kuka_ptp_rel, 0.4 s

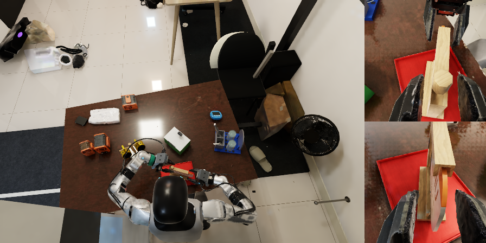R joints -2 -57 30 -14 31 -15 38, 187 -68 78, 29 91 -29, 95 -30 0, 35. L joints -47 57 -41 -4 -38 11 -70, 219 27 117, -24 -86 -44, -96 27 0, 35. Camera -32 -31 1135, 46 0 -89, -3 -100 -1

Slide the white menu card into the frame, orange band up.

R: PTP_REL {A1 5.76, A2 -5.31, A3 -4.46, A4 1.72, A5 4.23, A6 -6.52, A7 4.36}
R: GRIP(35.7)
L: PTP_REL {A1 -0.46, A2 3.69, A3 2.59, A4 3.44, A5 -2.24, A6 -2.49, A7 -5.83}
L: GRIP(36.3)
